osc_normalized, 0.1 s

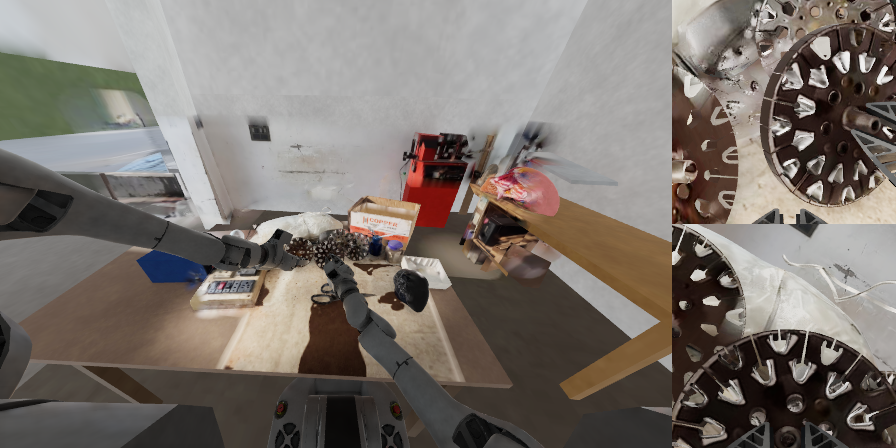R 514 49 76, 94 31 -17, 35 -77 54, 13. L 474 150 92, 61 -44 -66, -53 -85 8, 6. Base. Camera -111 26 641, 85 0 -53, 0 -100 1

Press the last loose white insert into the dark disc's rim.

[0.000, 0.000, 0.000, 0.000, 0.000, 0.000, 0.83, 0.023, -0.060, 0.087, 0.044, 0.080, 0.036, 0.98, 0.000, 0.000, 0.000]
